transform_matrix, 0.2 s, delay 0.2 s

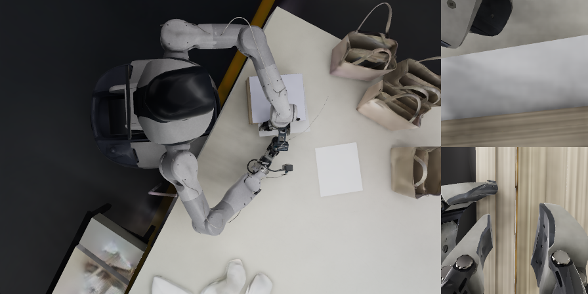R 452 -139 95, 58 82 0, 0 0 -100, 30. L 419 -100 106, -1 -26 -96, -100 4 0, 126. Camera 109 -174 2016, 3 0 -100, 100 -1 3
right matrix: 0.816 0.003 0.578 0.452 -0.578 0.002 0.816 -0.139 0.001 -1.000 0.003 0.095; gripper: 0.030
left matrix: -0.039 -0.999 -0.007 0.419 -0.964 0.039 -0.263 -0.100 0.263 -0.003 -0.965 0.106; gripper: 0.126

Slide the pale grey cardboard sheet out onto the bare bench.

right matrix: 0.818 -0.001 0.576 0.451 -0.576 0.004 0.818 -0.124 -0.003 -1.000 0.002 0.095
left matrix: -0.016 -1.000 -0.008 0.419 -0.965 0.018 -0.263 -0.097 0.263 0.004 -0.965 0.099
